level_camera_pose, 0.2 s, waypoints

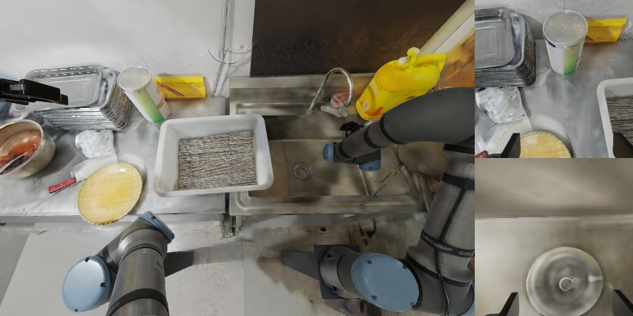R 553 945 489, 0 97 23, 100 0 1, 87. L -431 329 298, 0 87 49, 100 1 -1, 88. Camera 757, -1 91 42, 100 1 0
R638736372500597523600500501087 L392582324500587549600501499088

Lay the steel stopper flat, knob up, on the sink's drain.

R639739373500597523600500501048
